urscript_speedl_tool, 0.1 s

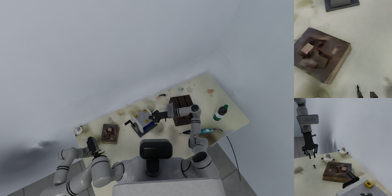R 44 1079 534, -89 45 4, -1 -11 99, 8. L -316 1213 324, 30 91 27, 46 11 -88, 20. Camera 1287, 1 84 54, 100 -2 0

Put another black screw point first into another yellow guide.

speedl(in_tool([0.004, 0.005, 0.034, -0.17, 0.21, 0.41]), a=5) # right
rq_move(255) # right
speedl(in_tool([-0.077, 0.009, -0.003, 0.04, -0.26, 0.00]), a=5) # left
rq_move(175) # left
